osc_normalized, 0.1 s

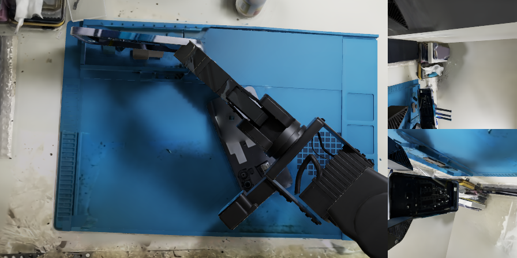R 472 -28 83, 68 73 -6, -11 19 98, 73. L 261 226 209, 95 -13 -27, -13 -99 3, 108. Camera 305 -1 709, 11 -6 -99, -1 -100 6

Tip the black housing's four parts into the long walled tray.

[-0.031, 0.002, -0.014, 0.069, 0.079, -0.049, 0.07, 0.000, 0.000, 0.000, 0.000, 0.000, 0.000, -1.00]
